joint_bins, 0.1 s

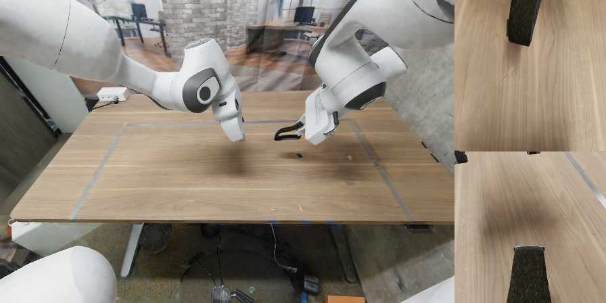R joints 26 12 -31 -132 61 131 -82, 524 -218 174, 15 57 -81, 97 -24 1, 24. L joints 37 39 -62 -122 24 147 97, 530 -33 173, 0 -37 -93, -100 -1 0, 76. Camera 2 -8 621, 69 3 -73, 1 -100 -4

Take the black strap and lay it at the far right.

118 134 128 130 148 126 123 70 132 127 125 127 127 127 129 255
